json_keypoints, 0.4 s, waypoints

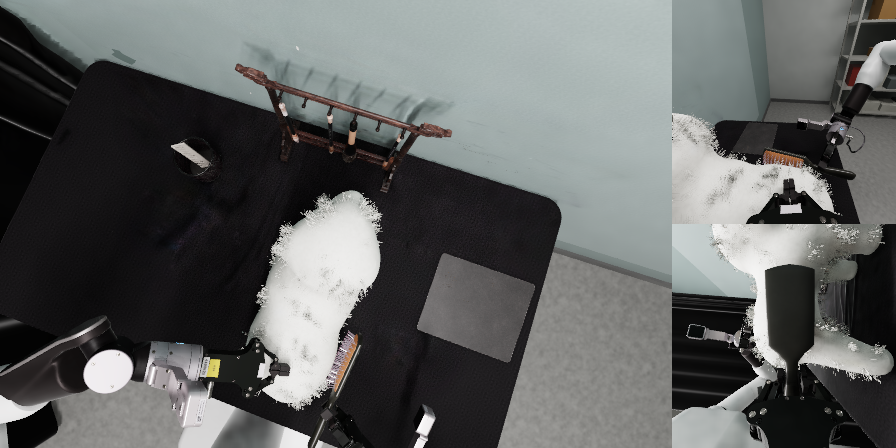R 278 -130 175, 46 89 6, 11 1 -99, 23. L 355 -23 281, 15 -90 -41, -99 -16 -1, 0. Camera 570 -37 972, 6 2 -100, 35 -94 0
{"right": {"points": [222.9, -236.2, 167.5, 275.9, -130.2, 196.0, 280.5, -129.7, 153.6]}, "left": {"points": [336.3, 85.5, 329.8, 344.8, -24.3, 281.0, 364.5, -21.1, 281.2]}}

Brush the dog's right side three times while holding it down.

{"right": {"points": [155.0, -215.8, 165.3, 218.0, -114.2, 179.9, 220.3, -114.8, 159.8]}, "left": {"points": [336.0, 86.5, 323.7, 344.3, -22.2, 272.4, 364.0, -18.8, 272.4]}}
